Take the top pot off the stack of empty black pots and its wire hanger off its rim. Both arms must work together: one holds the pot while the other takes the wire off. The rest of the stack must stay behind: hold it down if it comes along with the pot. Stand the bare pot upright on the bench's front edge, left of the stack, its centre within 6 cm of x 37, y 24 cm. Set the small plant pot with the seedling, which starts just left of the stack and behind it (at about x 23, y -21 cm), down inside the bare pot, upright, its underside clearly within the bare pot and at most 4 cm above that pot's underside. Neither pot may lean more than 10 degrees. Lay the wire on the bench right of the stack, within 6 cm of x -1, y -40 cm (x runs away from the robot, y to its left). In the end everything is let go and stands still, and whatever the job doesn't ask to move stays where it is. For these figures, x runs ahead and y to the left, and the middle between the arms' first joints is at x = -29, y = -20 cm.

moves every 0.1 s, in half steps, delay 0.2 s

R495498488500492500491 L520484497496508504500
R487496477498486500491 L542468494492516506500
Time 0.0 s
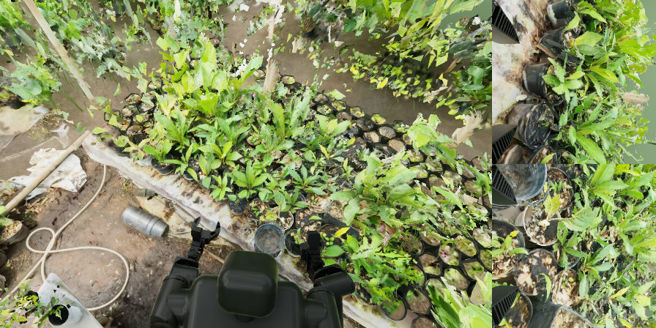C556 R566807361496561579600499505095e579792241 L455839395525528593597498475095e427797257

R489496473498484498481 L556452495494522508490e443488517
R489494475498484500485e560462471 L560452493492524508490e436488527
R491496475498486500490e562458473 L560452493492526508492
R499500478498488496485 L562448493492524506490
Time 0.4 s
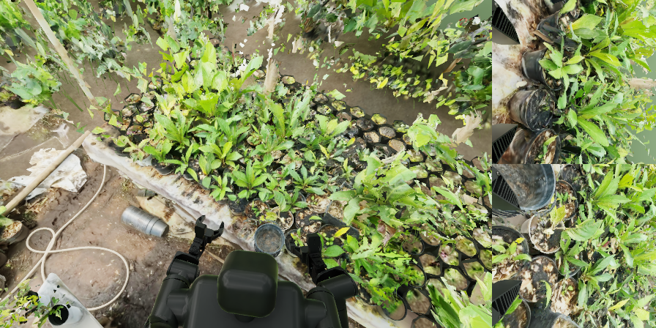C556 R562805356486562577598501518078e585787237 L464833394535537586593501462089e421796259

R489500473498486498488 L558448495492524508493
R489496475498486500491 L560448495494524508495
R491496475498486500485e545452478 L560450495492524508492
R489494475498484500487e549446477 L564452494490526507493
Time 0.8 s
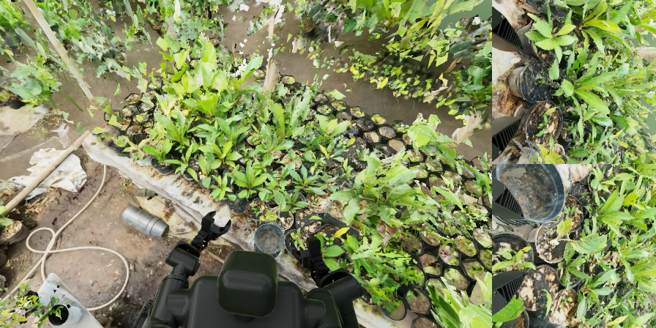C556 R561805352480563575597500526066e594781232 L475825392545544577586502449080e415795267

R493500476498486498490 L554454497494522508495
R491498475498486498485 L556458495494524508492
R486496469498484500488 L563462489489528509493
R491496477500488500491e527454483 L548466495494520508495
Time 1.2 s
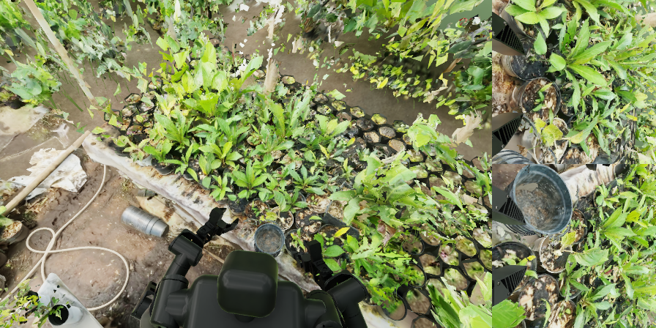C556 R558804346471564571593500538050e602771228 L488817390556554563574501433072e413795282

R493500480498490498488e529458490 L550472493494520506492
R493500480498488498491 L563478483490526507493
R493496486498490500493 L555478491494522508495
R498500492 L557486487492524508492
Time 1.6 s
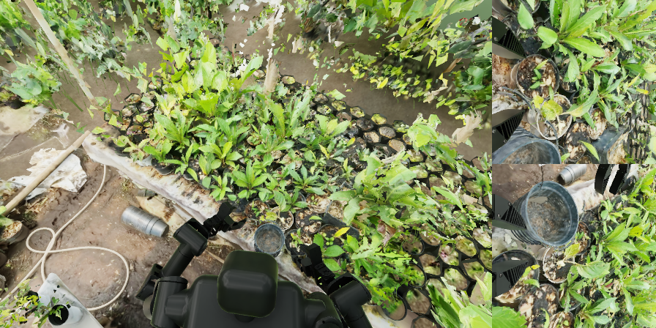C556 R556803343465564569589500545038e606764225 L498813387561561551564500423064e415793295

Re514482501 L567496480487528509493
Re516480503 L551492487492520508495
L547498487492520506492
L549506481490522507493
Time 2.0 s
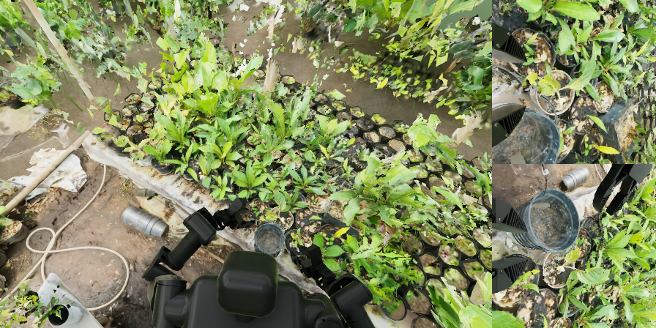C556 R555803341463564567588500548033e608760225 L509811384565567535549497413056e418789310

L547504483492520508495e513466559
Re512484503 L529500492496512504500e502474538
Re516480505 L516502499498510506493
L520506493496512506493
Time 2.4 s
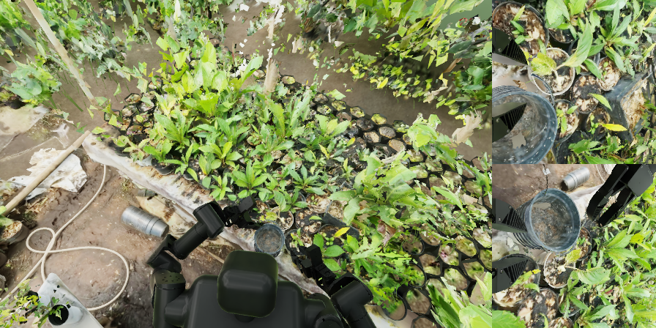C556 R555803341463564567588500548033e609759225 L519811380566572521537493407049e422784320

L523502491496510504495
L518502493496508502500
L516502493498508502500
Re514482505 L514502495498506502500
